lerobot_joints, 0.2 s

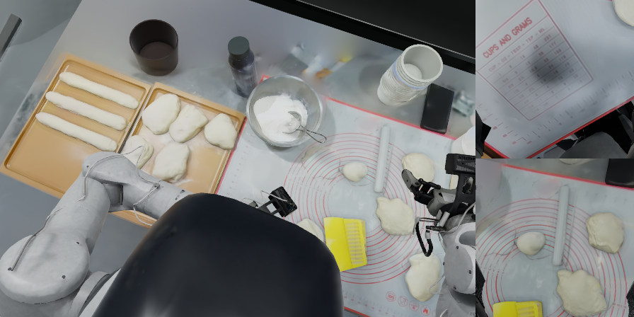R joints -86 -38 110 -125 -29 4 68, 455 -348 291, 78 21 -59, 25 -97 -2, 120. L joints 41 -73 -6 -117 54 57 -83, 225 -51 76, 20 -23 -95, -56 -82 8, 118. Camera 160 -5 1024, 23 9 -97, 36 -93 0
{"right_j1.pos": -85.9, "right_j2.pos": -37.6, "right_j3.pos": 110.1, "right_j4.pos": -124.9, "right_j5.pos": -29.2, "right_j6.pos": 4.3, "right_j7.pos": 68.0, "right_grip.pos": 100, "left_j1.pos": 41.0, "left_j2.pos": -73.3, "left_j3.pos": -6.1, "left_j4.pos": -117.3, "left_j5.pos": 53.8, "left_j6.pos": 57.1, "left_j7.pos": -83.5, "left_grip.pos": 98}

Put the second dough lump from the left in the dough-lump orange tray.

{"right_j1.pos": -85.9, "right_j2.pos": -37.6, "right_j3.pos": 110.1, "right_j4.pos": -124.9, "right_j5.pos": -29.2, "right_j6.pos": 4.3, "right_j7.pos": 68.0, "right_grip.pos": 100, "left_j1.pos": 41.9, "left_j2.pos": -85.2, "left_j3.pos": -7.0, "left_j4.pos": -107.0, "left_j5.pos": 56.2, "left_j6.pos": 57.2, "left_j7.pos": -82.7, "left_grip.pos": 100}
